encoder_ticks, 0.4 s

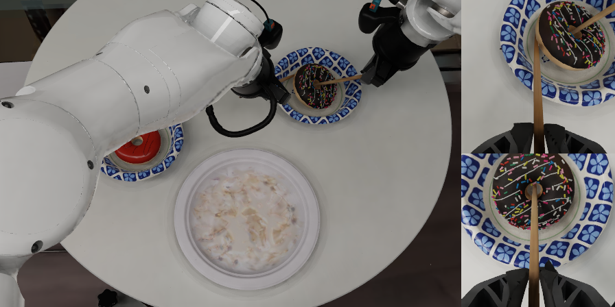R joints 16 -53 -57 -56 76 27 48, 555 -314 123, 15 18 -97, 77 -64 0, 5. L joints -5 -98 42 -48 -120 36 -6, 566 -134 115, 29 -35 -89, -77 -64 0, 6. Camera 159 1 762, 40 -7 -91, -17 -99 0
2229,1442,1403,1412,2908,2357,2595,5,1991,936,2526,1504,687,2456,1975,6

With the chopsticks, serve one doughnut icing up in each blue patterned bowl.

2272,1387,1363,1444,2872,2427,2676,0,1873,1089,2509,1210,644,2410,2082,0
